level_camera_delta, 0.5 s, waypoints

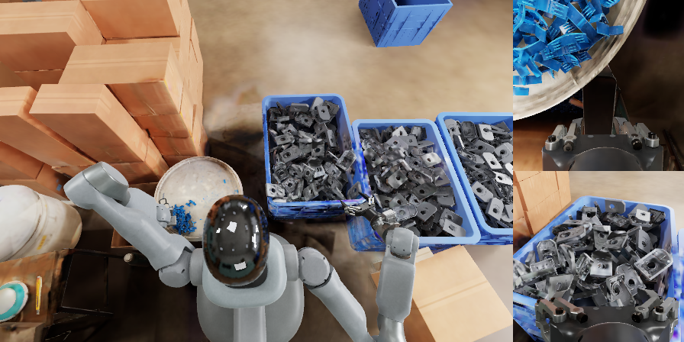R 423 1023 348, -29 58 76, 93 -1 36, 97. L -513 1209 210, -39 92 -7, 19 0 -98, 43. Camera 1570, 0 91 42, 100 0 0

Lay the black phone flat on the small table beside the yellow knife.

L491524497500502500537
